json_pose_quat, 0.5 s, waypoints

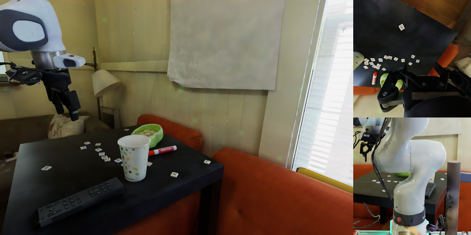R 399 208 130, 18 10 -98, -6 99 9, 88. Camera 132 -439 301, 79 56 -26, 58 -81 4
{"arm": {"position": [0.399, 0.208, 0.130], "rotation": [0.090, -0.024, 0.994, 0.048], "gripper": 0.088}}

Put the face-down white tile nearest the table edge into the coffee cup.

{"arm": {"position": [0.422, 0.202, 0.104], "rotation": [0.071, -0.121, 0.989, 0.037], "gripper": 0.035}}
